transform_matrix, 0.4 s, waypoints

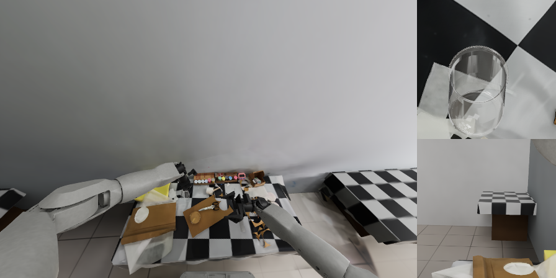R 395 -26 315, -10 97 20, 99 10 1, 89. L 595 227 164, 6 -7 -100, -81 -58 0, 77. Base. Camera 156 60 973, 77 0 -64, 0 -100 0
right matrix: 0.013 0.995 -0.103 0.395 -0.197 0.104 0.975 -0.026 0.980 0.007 0.197 0.315; gripper: 0.089
left matrix: 0.579 -0.813 0.056 0.595 -0.810 -0.582 -0.069 0.227 0.089 -0.005 -0.996 0.164; gripper: 0.077
base: 0.000 0.000 0.000

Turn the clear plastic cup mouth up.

right gripper: 0.090
left matrix: 0.587 -0.807 0.058 0.594 -0.806 -0.590 -0.051 0.258 0.076 -0.017 -0.997 0.117; gripper: 0.078
